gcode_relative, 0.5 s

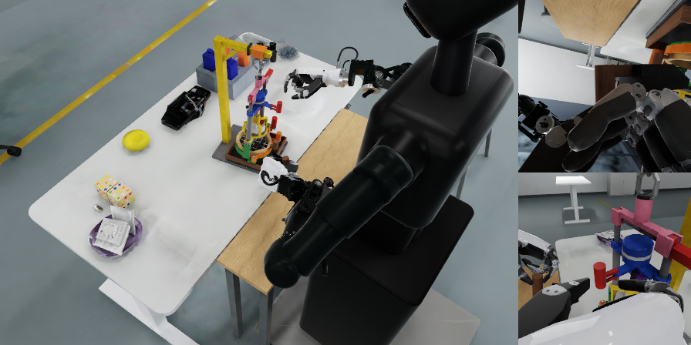R 424 -55 266, 23 95 -21, 97 -24 0, 29, tips -15 119 192, -16 175 200, -26 128 150, -48 134 143, -69 139 137. L 317 87 164, 19 -95 -24, 95 24 -20, 19, tips 57 136 191, 60 178 200, 60 135 146, 80 139 136, 101 145 128. Camera -145 775 1143, 40 -48 -78, -77 -64 0

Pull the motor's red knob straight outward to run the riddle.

T1 G91 G1 X-2.3 Y-8.2 Z2.0 A0.0 B0.0 C0.0 S35.3
T2 G91 G1 X0.0 Y0.0 Z0.0 A0.0 B0.0 C0.0 S0.0
